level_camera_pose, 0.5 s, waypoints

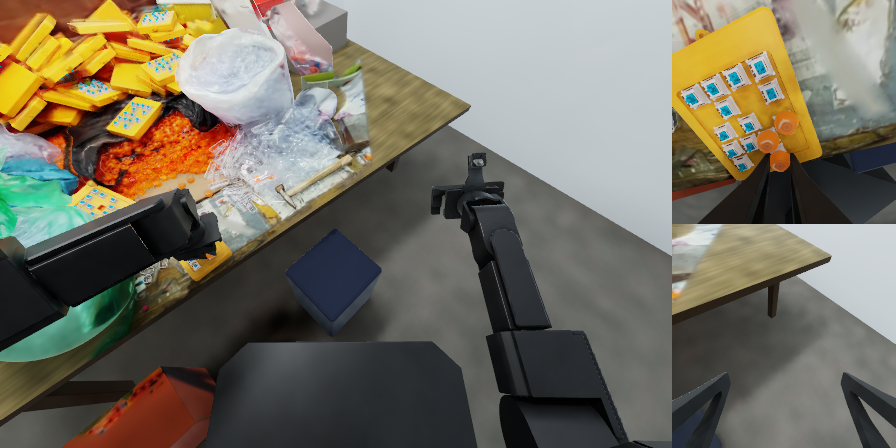R 296 513 388, 8 55 83, 99 -14 -1, 99. L -266 548 237, 1 100 0, 92 -1 38, 17. Base. Camera 584, 2 87 49, 100 -2 0
R574628347508555583599486499099 L433637309501600500592499538017 B500500500

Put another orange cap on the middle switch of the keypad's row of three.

L433637309501600499592500539031
